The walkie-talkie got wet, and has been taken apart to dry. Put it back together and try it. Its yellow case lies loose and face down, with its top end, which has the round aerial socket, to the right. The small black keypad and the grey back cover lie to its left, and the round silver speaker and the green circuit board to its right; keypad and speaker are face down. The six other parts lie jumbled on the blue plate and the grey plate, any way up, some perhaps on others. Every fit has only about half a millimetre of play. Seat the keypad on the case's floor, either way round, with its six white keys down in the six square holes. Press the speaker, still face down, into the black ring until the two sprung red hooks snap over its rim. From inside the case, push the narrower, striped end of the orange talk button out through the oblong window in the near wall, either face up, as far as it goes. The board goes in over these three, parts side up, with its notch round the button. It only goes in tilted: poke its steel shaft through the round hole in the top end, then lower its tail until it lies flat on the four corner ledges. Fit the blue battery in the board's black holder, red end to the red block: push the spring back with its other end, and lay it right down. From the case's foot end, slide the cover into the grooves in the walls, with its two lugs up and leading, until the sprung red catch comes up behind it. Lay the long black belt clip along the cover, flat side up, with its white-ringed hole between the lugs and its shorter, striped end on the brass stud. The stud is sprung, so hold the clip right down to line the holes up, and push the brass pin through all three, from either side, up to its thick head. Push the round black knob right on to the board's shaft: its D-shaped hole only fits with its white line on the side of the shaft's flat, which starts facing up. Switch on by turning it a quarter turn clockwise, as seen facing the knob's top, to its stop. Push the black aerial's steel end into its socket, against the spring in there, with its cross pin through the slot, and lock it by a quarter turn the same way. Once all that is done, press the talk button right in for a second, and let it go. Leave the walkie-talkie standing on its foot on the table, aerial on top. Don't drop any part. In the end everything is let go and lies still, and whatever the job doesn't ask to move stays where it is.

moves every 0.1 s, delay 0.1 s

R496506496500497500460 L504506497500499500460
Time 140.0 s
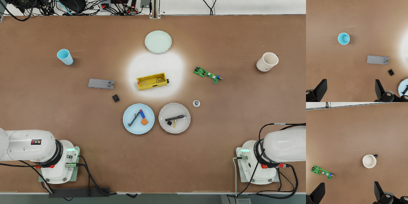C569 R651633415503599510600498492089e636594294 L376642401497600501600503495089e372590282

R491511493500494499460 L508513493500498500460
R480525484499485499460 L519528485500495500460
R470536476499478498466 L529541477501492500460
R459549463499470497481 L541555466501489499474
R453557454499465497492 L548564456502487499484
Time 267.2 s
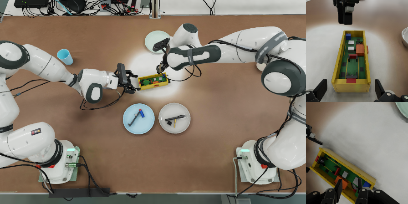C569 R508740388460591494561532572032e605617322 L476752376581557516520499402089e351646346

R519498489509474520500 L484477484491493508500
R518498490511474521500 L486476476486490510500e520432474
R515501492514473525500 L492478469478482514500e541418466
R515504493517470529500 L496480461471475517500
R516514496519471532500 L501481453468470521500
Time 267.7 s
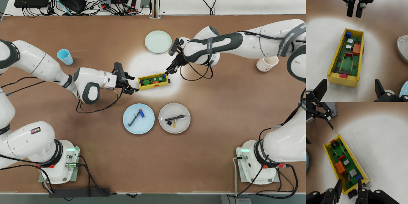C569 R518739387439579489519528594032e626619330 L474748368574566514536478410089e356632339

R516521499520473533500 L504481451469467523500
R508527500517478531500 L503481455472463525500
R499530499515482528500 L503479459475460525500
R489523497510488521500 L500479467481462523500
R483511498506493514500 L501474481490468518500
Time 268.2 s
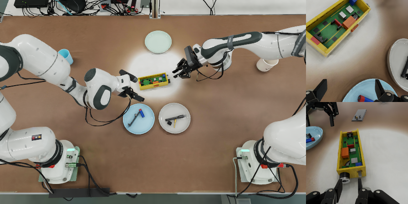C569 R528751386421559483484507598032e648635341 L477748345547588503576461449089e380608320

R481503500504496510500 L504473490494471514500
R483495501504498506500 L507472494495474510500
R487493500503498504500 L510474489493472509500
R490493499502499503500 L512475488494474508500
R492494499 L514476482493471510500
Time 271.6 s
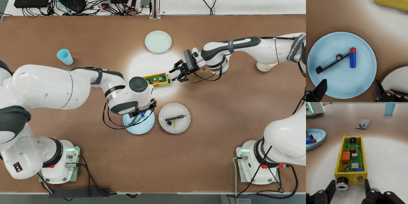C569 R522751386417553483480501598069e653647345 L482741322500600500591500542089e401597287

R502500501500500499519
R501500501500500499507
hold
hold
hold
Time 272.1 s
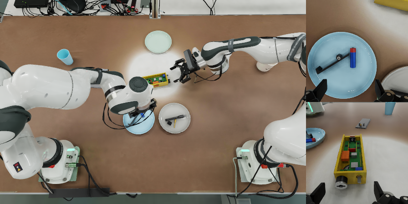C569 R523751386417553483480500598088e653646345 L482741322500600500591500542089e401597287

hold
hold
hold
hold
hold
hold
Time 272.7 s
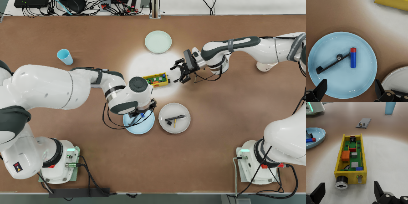C569 R523751386417554483480501598088e653646345 L482741322499600500591501542089e401597287

R497501499
R493503498
R488506497502500500500
R484509497
R481512498
R479515500
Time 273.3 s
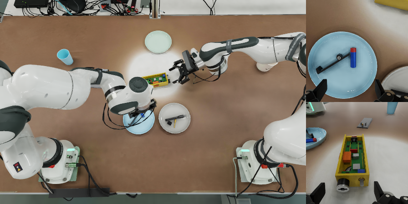C569 R520752384418554482479501598088e650646346 L482741322499600500591501542089e401597287

R479515501
R480515502501503502500
R483513503500503502500
R485512503500503503500
R488511503500503503500
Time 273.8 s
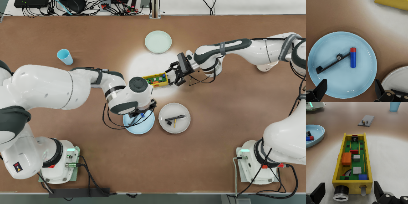C569 R515756383419556482478500598088e646648347 L482741322500600500591500542089e401597287

R489510504500503503500
R490509503500503502500
R491508503501502502500
R492507503501502502500
R493507503501502502500
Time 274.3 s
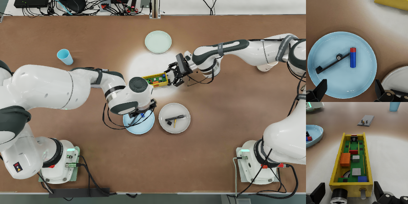C569 R513757383419555482478500598088e645650348 L482741322500600500591500542089e401597287

R494507504501502502500
R494507504501503502500
R494506503501503502500
R494505502500502502500
R495503501
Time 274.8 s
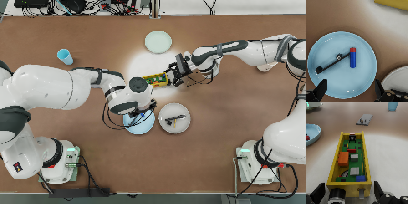C569 R513758384418555484480500598088e644651348 L482741322500600500591500542089e401597287

R496499501
R498497502
R500496501
R502497500
R503498499
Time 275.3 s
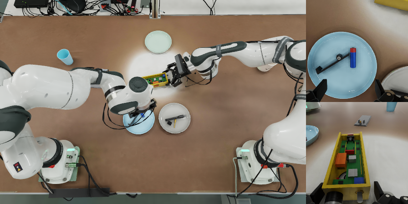C569 R511759384417554484481500598088e644654349 L482741322500600500591500542089e401597287

R503499498
R503499498
R503499498
R503499498
R503499498
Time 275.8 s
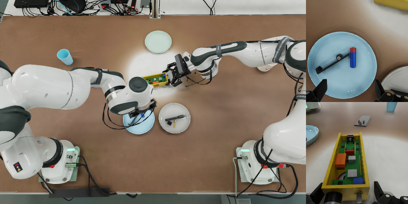C569 R511759385417554484481499598088e645654349 L482741322500600500591500542089e401597287

R502499497
R502499497
R502499496
R502499497
R502499497
R502499499
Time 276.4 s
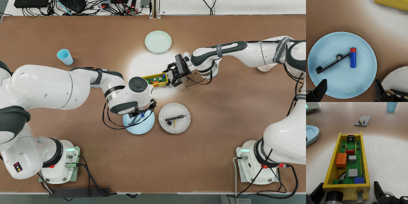C569 R511759384417554484481500598088e645654349 L482741322500600500591500542089e401597287

R501499499
hold
R501500500500500500460
R500500500500500500460
R500500500500500500460
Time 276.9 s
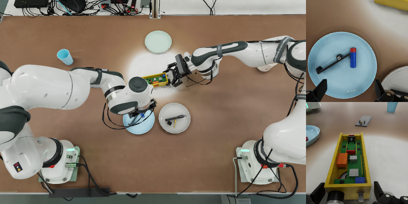C569 R512758384417554484481499598073e645654349 L482741322500600500591500542089e401597287

R500500500500500500460
R500500500500500500460
R500500500500500500460
R500500500500500500460
hold
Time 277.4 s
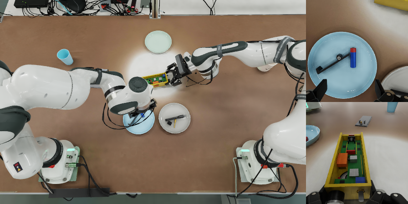C569 R512758384417554484481499598071e645653349 L482741322500600500591500542089e401597287

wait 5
R500503500
R500505500
R500508500
R500510500
R500510500
R500510500
R500510500
R500510500
R500510500
R500510500
R500510500
R500510500
R500510500 L499502504500500500460
R500510500 L498504507500500500460
R500510500 L497508510500501500460
R500510500 L496512511500501500460
R500510500 L497517508500501500472
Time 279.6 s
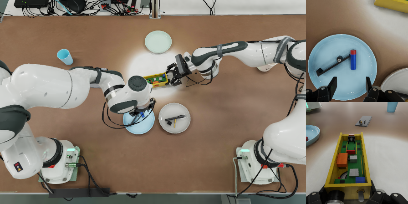C569 R512758384417554484481499598071e645653349 L481741324500600500591500541048e401597288

R500510500 L500523505500500500481
R500510500 L502528503500500500491
R500510500 L504532503
R500510500 L504532503
R500510500 L504531504
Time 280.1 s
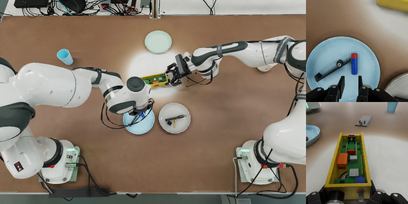C569 R512758384417554484481499598071e645653349 L480748324500600500591500541029e404599290

R500510500 L504527505
R500510500 L504524505
R500510500 L505520505
R500510500 L505518505
R500510500 L505516505
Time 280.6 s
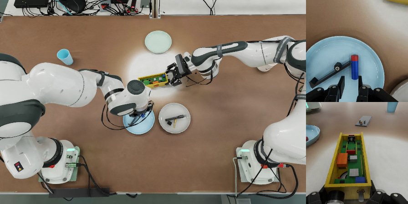C569 R512758384417554484481499598071e645653349 L479753324500600499592500540029e407601292

R500510500 L505515505
R500510500 L505514505
R500510500 L505514505
R500510500 L504513505
R500510500 L504513505
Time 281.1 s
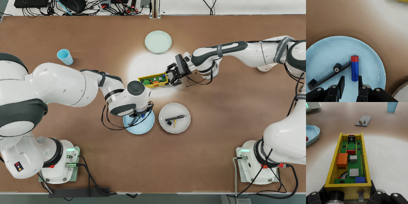C569 R512758384417554484481499598071e645653349 L479754324500600499592500540029e408601293

R500510500 L505513505
R500510500 L505513505
R500510500 L505513505
R500510500 L505513505
R500510500 L505513505
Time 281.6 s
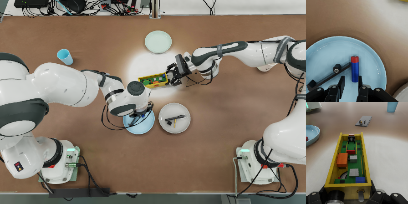C569 R512758384417554484481499598071e645653349 L479755324500600499592500540029e408602293

R500510500 L505513505
R500510500 L505513505
R500510500 L505513505
R500510500 L505513505
R500510500 L505513505
